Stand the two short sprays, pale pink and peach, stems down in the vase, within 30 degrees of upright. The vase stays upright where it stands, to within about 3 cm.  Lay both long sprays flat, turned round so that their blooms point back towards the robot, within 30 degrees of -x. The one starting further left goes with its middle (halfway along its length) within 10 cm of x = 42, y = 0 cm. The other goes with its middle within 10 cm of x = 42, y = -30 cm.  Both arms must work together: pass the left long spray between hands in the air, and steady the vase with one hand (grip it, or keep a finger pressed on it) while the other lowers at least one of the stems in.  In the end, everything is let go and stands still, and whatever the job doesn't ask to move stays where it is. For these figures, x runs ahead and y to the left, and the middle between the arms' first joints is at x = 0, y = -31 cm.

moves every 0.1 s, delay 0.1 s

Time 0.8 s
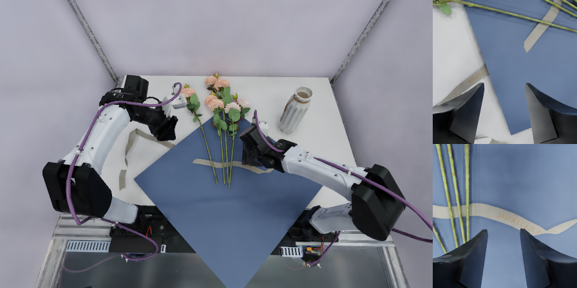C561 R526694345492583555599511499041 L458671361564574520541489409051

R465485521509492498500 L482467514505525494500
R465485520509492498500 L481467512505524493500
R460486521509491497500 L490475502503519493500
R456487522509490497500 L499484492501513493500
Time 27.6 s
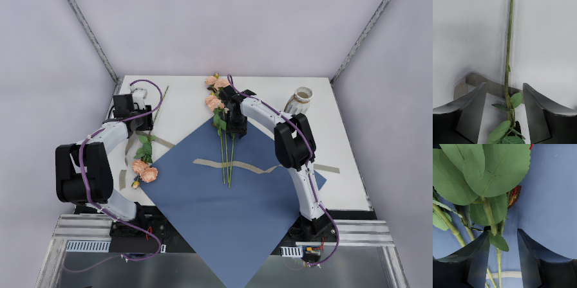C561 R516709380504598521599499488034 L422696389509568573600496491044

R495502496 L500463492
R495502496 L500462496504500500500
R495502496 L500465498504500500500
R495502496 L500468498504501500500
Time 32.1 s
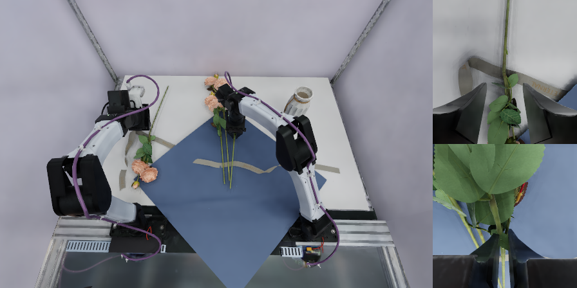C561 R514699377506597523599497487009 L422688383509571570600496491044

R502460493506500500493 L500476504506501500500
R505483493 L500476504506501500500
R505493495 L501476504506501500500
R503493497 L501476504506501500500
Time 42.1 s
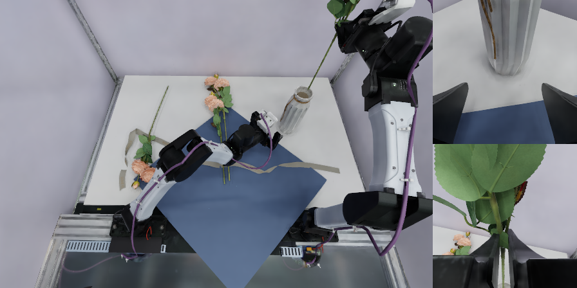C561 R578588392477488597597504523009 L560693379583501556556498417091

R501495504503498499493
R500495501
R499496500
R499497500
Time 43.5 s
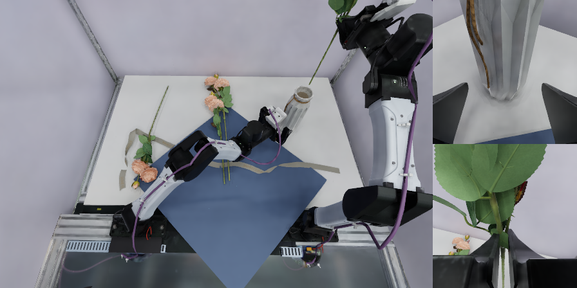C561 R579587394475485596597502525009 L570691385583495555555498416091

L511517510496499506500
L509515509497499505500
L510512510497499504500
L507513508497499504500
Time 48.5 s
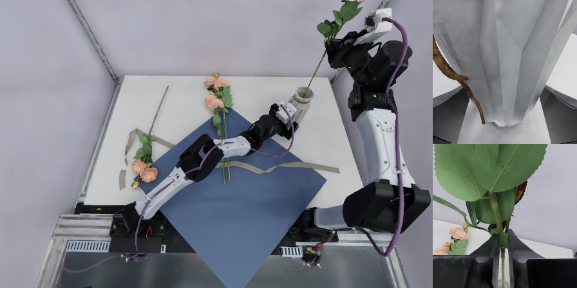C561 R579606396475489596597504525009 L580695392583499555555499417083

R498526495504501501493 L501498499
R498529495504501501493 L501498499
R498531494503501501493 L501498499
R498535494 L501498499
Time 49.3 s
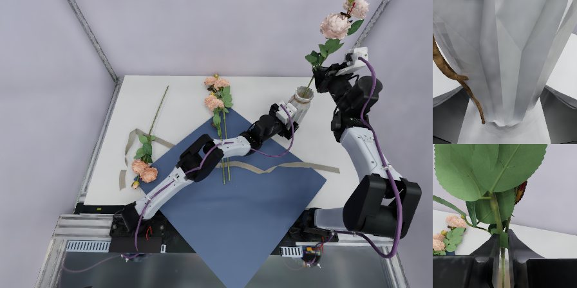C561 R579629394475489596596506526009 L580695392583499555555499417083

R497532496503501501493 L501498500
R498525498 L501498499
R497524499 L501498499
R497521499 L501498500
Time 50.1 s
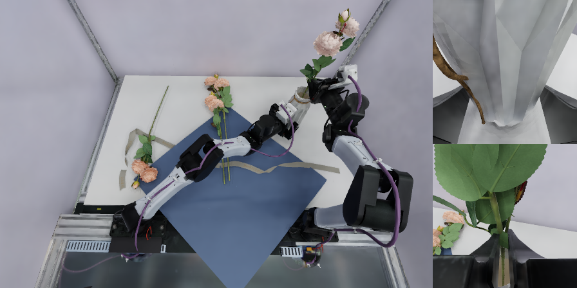C561 R578640394475485596596506526009 L580695392583499555555499417083

R498520498
R498521497 L500498500
R498522497
R498519497
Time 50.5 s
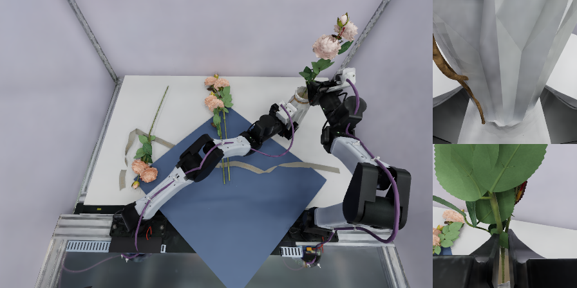C561 R578643394475485596596506526009 L580695392583499555555499417083

R498516498
R498513498
R498513498
R498514498497501501493 L500498500
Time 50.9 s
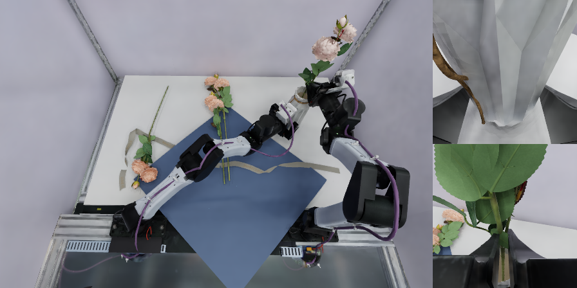C561 R578643394475484596596506526009 L580695392583499555555499417083

R498514497497501501493
R498514498497501501493
R498514498497501501493
R498514498497501501493
R498514497497501501493
R498514497497501501493
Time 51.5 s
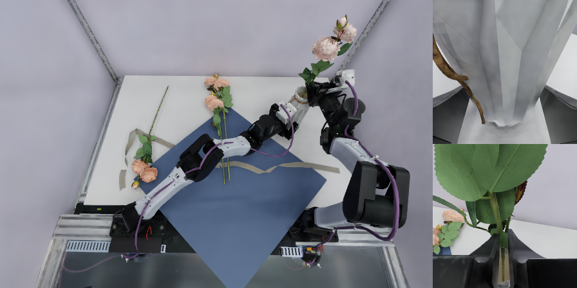C561 R578644394475484596596506526009 L580695392584499555555499416083

R498513498497501501493
R499510498
R499509499
R499509499
R499509499
R499509498
R499509498
R499508498
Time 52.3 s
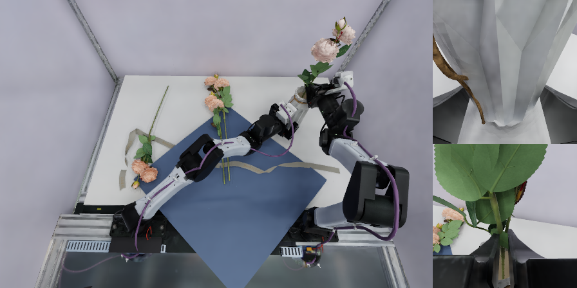C561 R578645393475485596596507526009 L580695392584499555555499416083

R499506499
R499506499
R499506499
R499506499
R500506499
R500506499
R500505499
R500504499
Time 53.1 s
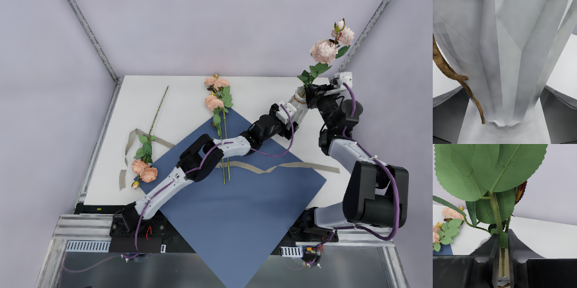C561 R578646393476486596596507526009 L580695392584499555555498416083

R500504499
R500504499499501500540 L500499500501499500514
R500504499499501500540 L500499500501499500510
R499504499499501500537 L500499500501499500509
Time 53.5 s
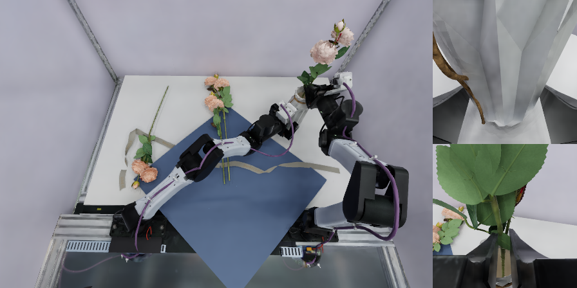C561 R578646393476486596596507525029 L580695392584498555555498416087

R499504499499500500506 L499504500
R500504499 L499508500500499504500
R500505499 L499509500499499504500
R500505499 L499508500499499504500
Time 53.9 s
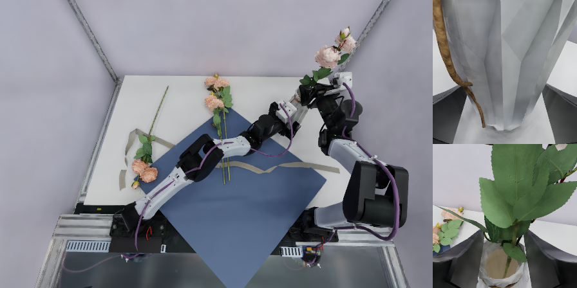C561 R578646393476485596597507525050 L580693392584495554554497416092

R500505499 L499509500499499504500
R503504486497500499500 L489503493498499506500
R507502473495500498500 L478498486497499508500
R509500459493500496482 L468491479495499510500
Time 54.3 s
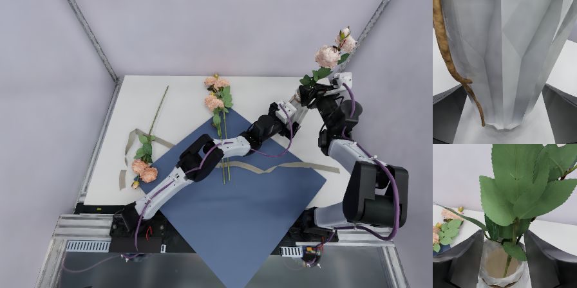C561 R578647392476486596597508525050 L579696391584498554554497416092

R510494452493499494482 L465468477497499508500
R510497450492499493487 L466449477499499505500
R506509465490498495500 L476456484500499503500
R495523474484498496500 L474470484499499506460
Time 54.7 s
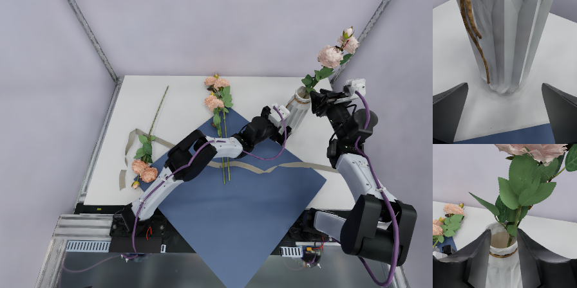C561 R581639379478486596597503523033 L569691384584506554555496416092

R486532480479498497500 L470486482496500509460
R481534477476498497500 L461497477494500513469
R473530482477499497500 L456491479494502514500
R470527491478500497500 L454481483496503512500
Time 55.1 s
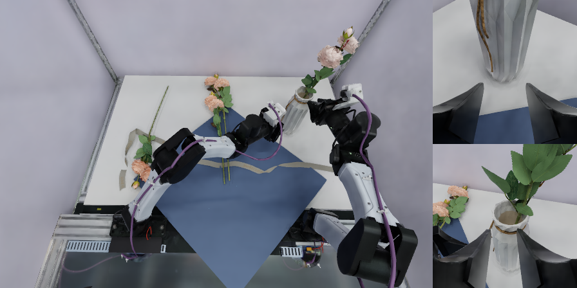C561 R577645372475501597597505525033 L561685378584511554554496416051

R469526500478502497500 L452480486496504512500
R483519501483504497500 L460492494497502511500
R486519502483505496500 L457500498497503513500
R485518502483505496500 L454507497497505515500
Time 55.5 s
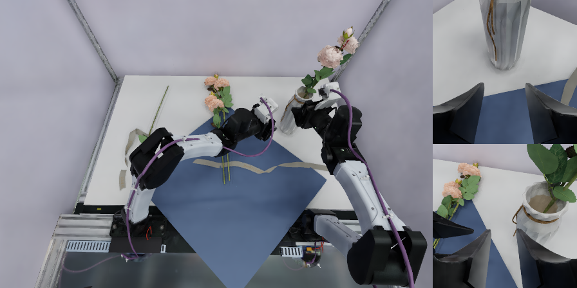C561 R566651372472518594596508527033 L551675374585515550551495414051

R476517504482504497500 L447509494496507517500
R480513502486503498500 L457504496497506514500
R483514501485504498500 L457498496498507513500
R483514501485505498500 L456501493498508513500
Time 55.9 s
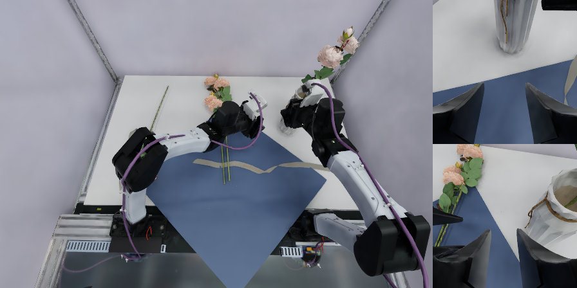C561 R558656374473533591596509525033 L540674374586523546548497412051

R474513503483505498500 L448505490496509516500
R479510501487503499500 L456507492497507514500
R481512500486504499500 L456505491497508513500
R482513500485505499500 L455507488496509514500
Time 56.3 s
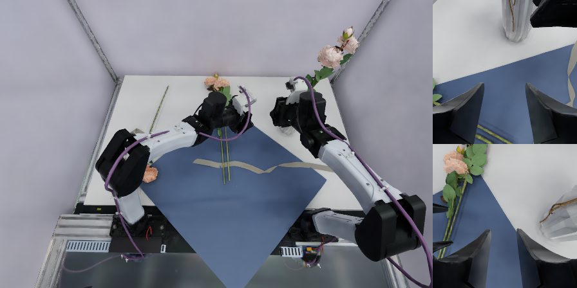C561 R549661375475545586597511523033 L529670374587528541543499410051

R474513503483505499500 L448509487495510516500
R478509501487503499500 L456508489495507513500
R480512499486503499500 L456506488495508513500
R482512498485504498500 L456504485495510513500
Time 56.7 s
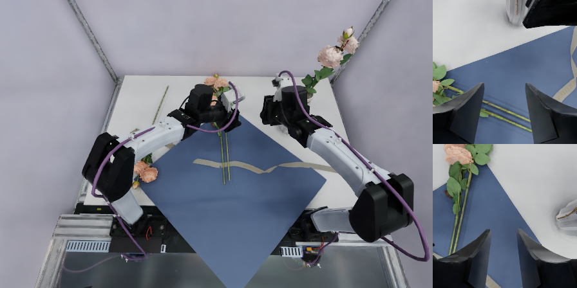C561 R541666377476556579597513520033 L518668374587535535538500407051

R474512501483504498500 L449502486495511514500
R478510499486503499500 L458497489497509511500
R480513497485503498500 L459492488497510510500
R481514496484504498500 L459492484497511510500
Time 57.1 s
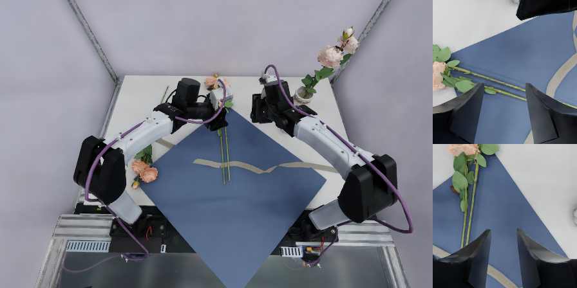C561 R532670379478566571597515517033 L506668374585544529533500405051

R474514499482503498500 L451493483495512512500
R479511496486502498500 L459495485496509510500
R481515494484502497500 L459494481495510510500
R481516493483503497500 L459495478494512510500
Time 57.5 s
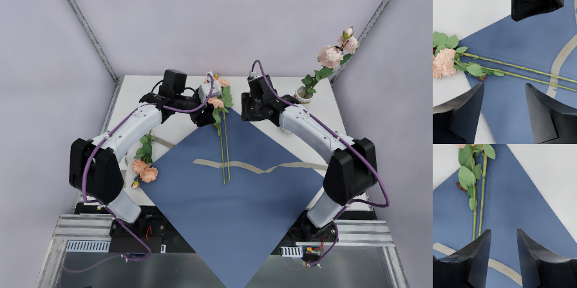C561 R524674381479575562598516514033 L495665375583550524527501404051

R473516498482503497500 L451493478494513511500
R480514494485502497500 L460496481494510509500
R482520490484502495500 L460502477492511509500
R482521489483502494500 L460507474489512510500
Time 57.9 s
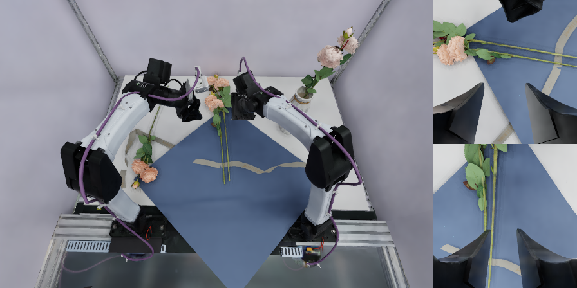C561 R515680384481583553598516510033 L484659375581555520521505402051

R477521494483502495500 L456505476489513510500
R482519492485501495500 L461505479489510508500
R490521487485501494500 L468508474488510507500
R495516487487501494500 L475508472487510506500
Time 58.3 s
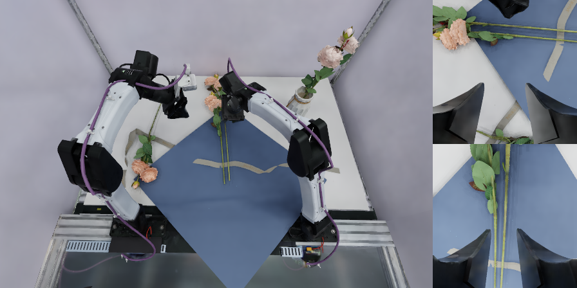C561 R507687385484589543599514507033 L472658375578561515515505401051

R495512490489501494500 L476505474488510505500
R495512489490500494500 L477504477489508504500
R497511488491500494500 L481505476489507503500
R500509488492500495500 L485505476489507503500
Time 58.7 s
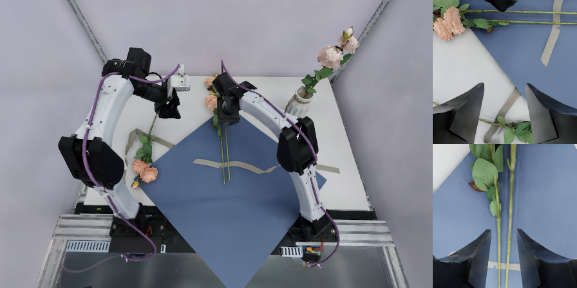C561 R504692386488592537599511506033 L466657373575565510510503401051

R501506490493501495500 L487504478490506502500
R502504491494501495500 L487504480490505502500
R501504492494500495500 L486504480490504502500
R501505491494500495500 L486504481490504502500
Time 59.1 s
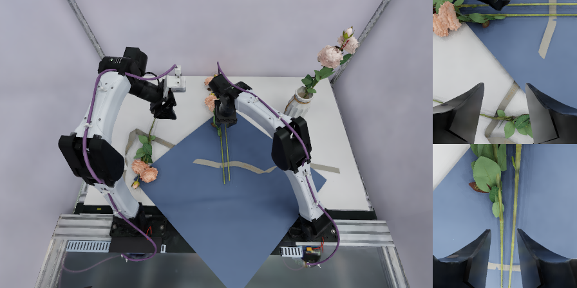C561 R502695386489594534599509505033 L463657372574567506506503400051

R503503491495500495500 L489504481490504502500
R505501490495500496500 L492505481490503501500
R507498490496500496500 L494506481490503501500
R507496492497500497500 L495506482490502501500
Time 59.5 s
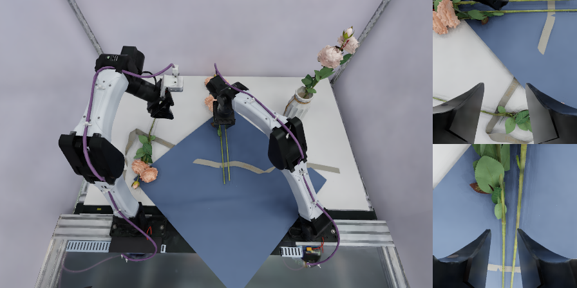C561 R501697385491594531600508505033 L461656372574568505505502400051

R506496492497500497500 L495506483491502501500
R506497492497500497500 L495506484491502501500
R506497492497501497500 L495506484491502501500
R506496492497500497500 L495506484491502501500
R506496492497500497500 L495506484491502501500
R506496492497500497500 L495506484491502501500
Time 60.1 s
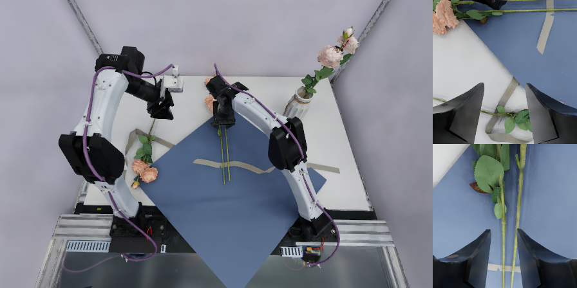C561 R501697385491595531600508505033 L461656371573568504504502400051

R506497492497500497500 L496505484491501500500
R506496492497500497500 L496504485492501500500
R506496492497500497500 L497503485492501500500
R506496492497500497500 L497503485492501500500
R506496492497500497500 L497503485492501500500
R506496492497500497500 L497503485492501500500
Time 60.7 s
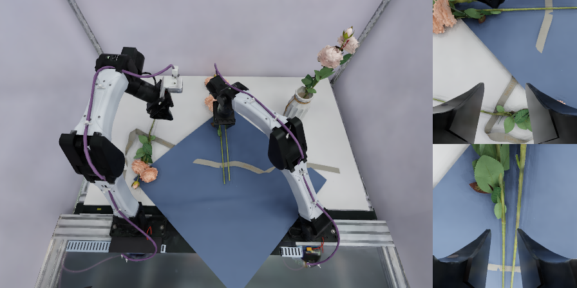C561 R501697385491595531600508505033 L461657371573568503503501400051

R506496493497500497500 L497503485492501500500
R504497495 L497503485492501500500
R503499497 L497503485492501500500
R503501498 L498503486492501500500
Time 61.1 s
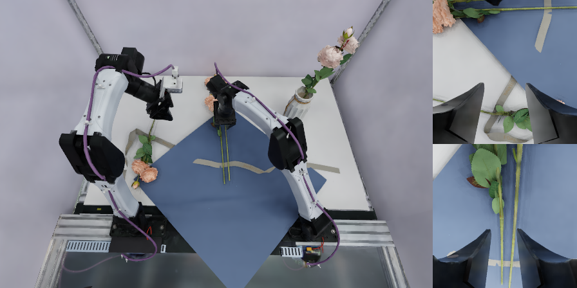C561 R501696384492595529600507505033 L460657371573568502503500400051

R502502498 L499502488494501500500
R502502499 L500501491495500500500
R501502499 L501500493497500500500
R501502499 L501500494497500500500
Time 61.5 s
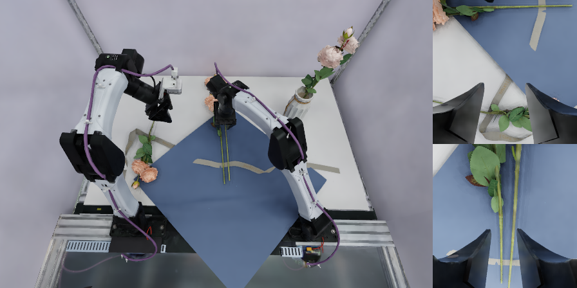C561 R502696384492595529600506505033 L460657369573568500503497400051

R501502499 L501500494497500500500
R500504499 L501500494
R499506499500500501500 L501500494
R497508499499500502500 L501500494
R496511499 L501500495
R495511499499500503500 L501500496
R494513498498500504500 L501499497
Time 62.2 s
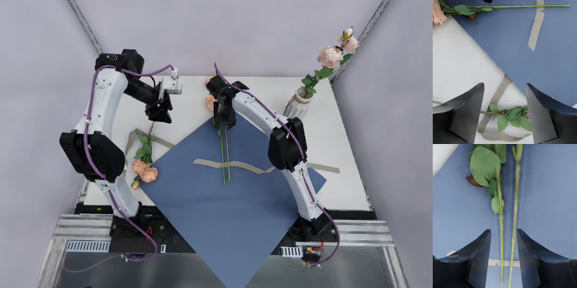C561 R501696384492595529600507505033 L460658368573569499503495400051

R493515497498500504500 L501499498
R493513497498500505500
R493513498498500504500
R494513498497499503500
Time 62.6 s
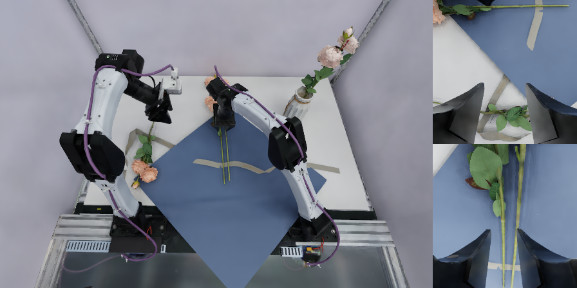C561 R501699383491596528600508504033 L460658368573569498503495400051

R495511499498499502500
R496514499497499501500
R496516499497499501500
R496514500
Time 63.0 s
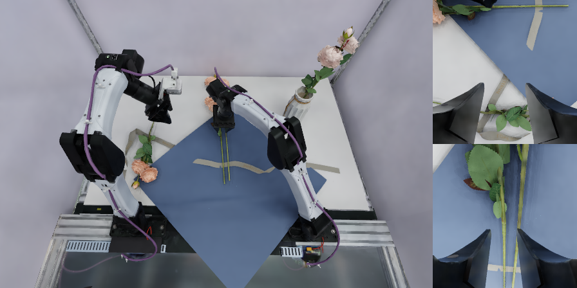C561 R500702383491596527600508504033 L460657368573569498503495400051

R496512500498499501500
R495511501
R495511501498500501500
R495512501
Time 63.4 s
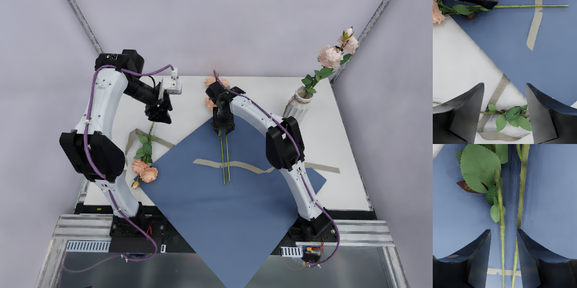C561 R501705383492597525600507504033 L460657368573569498503495400051

R495512501498500501500
R496510500
R496510500498499501500
R496511501
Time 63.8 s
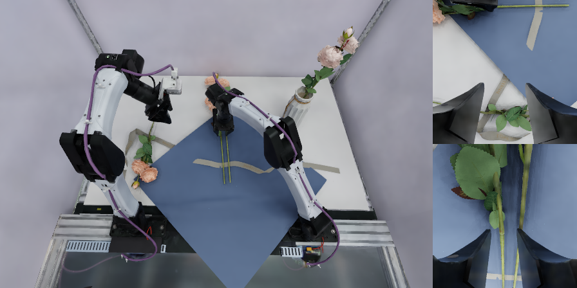C561 R500708383493597523600506503033 L460657368573569498503495400051

R496510501498499501500
R496510500
R496510501498499501500
R496510500
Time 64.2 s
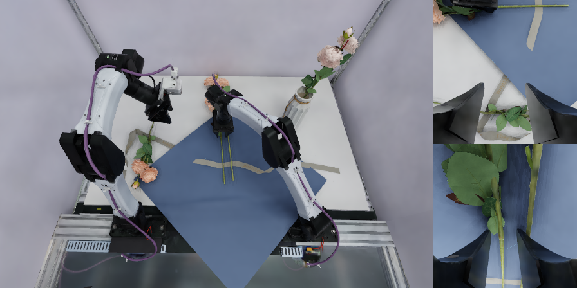C561 R500710383494597522600506503033 L460657368573569498503495400051

R496510500
R500500500500500500500
hold
hold
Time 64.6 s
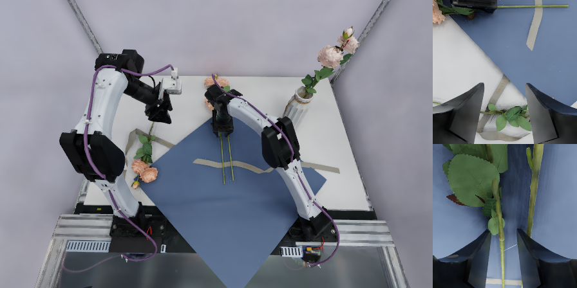C561 R500710383494597522600505503033 L460657368573569498503495400051

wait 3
R500498500
R500495500
R500495500500500500468
R500496500500500500468
R501497499499500500479
